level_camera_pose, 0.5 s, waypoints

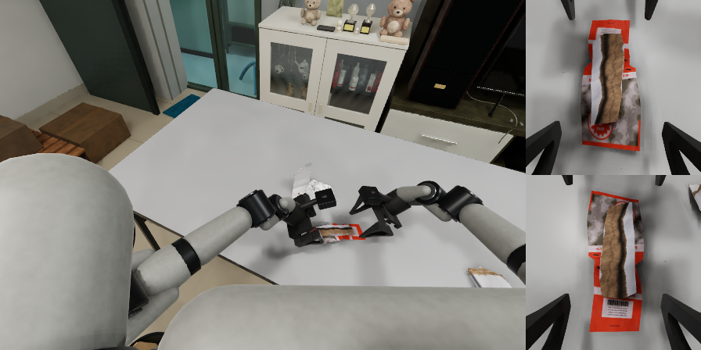R 264 618 390, -66 75 -8, -12 1 99, 74. L 143 613 374, 67 74 6, 10 0 -99, 82. Base. Camera 667, 0 73 68, 100 0 0
R566655347434575492488501599074 L536653344567574506510500401082 B500500500

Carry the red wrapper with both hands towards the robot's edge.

R566655347434575492489501599074 L539654344567574506510499401082
